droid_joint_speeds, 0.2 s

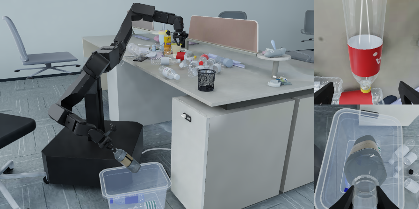R joints -142 161 126 -101 -17 69 28, 135 -441 404, 63 21 -75, 44 -89 13, 26. L joints -27 -149 5 75 -36 21 71, 466 385 877, 12 -1 -99, 31 95 2, 79. Camera 528 -1825 1189, -10 93 -34, 99 11 0

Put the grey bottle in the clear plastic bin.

[-0.30, 0.21, -0.02, 0.26, 0.99, 0.14, -0.69, 0.85, -0.11, 0.01, -0.03, 0.08, -0.05, -0.06, -0.19, 0.20]
